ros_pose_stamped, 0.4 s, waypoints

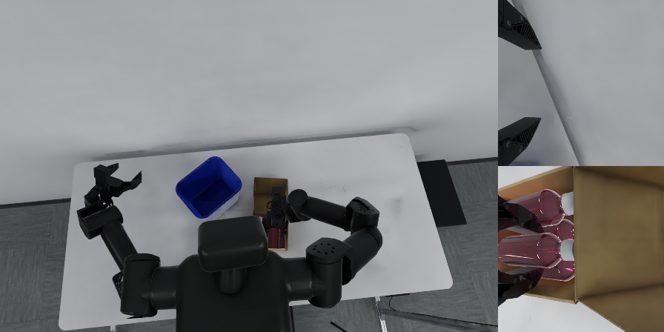R 201 -161 71, -30 2 -95, -12 -99 1, 50. L 494 435 236, 76 -32 -56, -39 -92 -1, 103. Camera -10 -43 1512, 35 -2 -94, -6 -100 0
right_pose: {position: {x: 0.2006, y: -0.1609, z: 0.0705}, orientation: {x: -0.987, y: 0.058, z: 0.153, w: 0.002}}
right_gripper: {position: 0.0497}
left_pose: {position: {x: 0.4937, y: 0.4353, z: 0.2365}, orientation: {x: 0.865, y: -0.177, z: 0.460, w: 0.089}}
left_gripper: {position: 0.1030}

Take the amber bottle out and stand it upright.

right_pose: {position: {x: 0.2004, y: -0.1608, z: 0.0752}, orientation: {x: -0.986, y: 0.058, z: 0.156, w: 0.003}}
right_gripper: {position: 0.0073}
left_pose: {position: {x: 0.4928, y: 0.4342, z: 0.2429}, orientation: {x: 0.862, y: -0.184, z: 0.465, w: 0.085}}
